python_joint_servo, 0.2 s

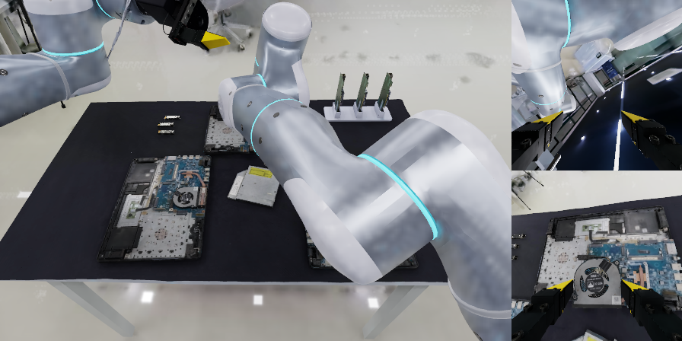R joints 55 -92 -59 59 31 38 17, 829 -9 88, 30 16 -94, -2 -99 -17, 70. L joints 8 -46 -20 72 -31 -3 -46, 612 38 495, -54 -84 0, 68 -44 59, 84. Camera 110 11 679, 67 0 -74, -4 -100 -3
right.servo_j([0.951, -1.607, -1.031, 1.038, 0.536, 0.662, 0.302])
right.gripper.move(0.070)
left.servo_j([0.136, -0.802, -0.350, 1.256, -0.541, -0.053, -0.797])
left.gripper.move(0.084)

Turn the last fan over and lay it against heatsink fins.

right.servo_j([0.907, -1.654, -1.045, 0.933, 0.491, 0.582, 0.345])
right.gripper.move(0.030)
left.gripper.move(0.085)
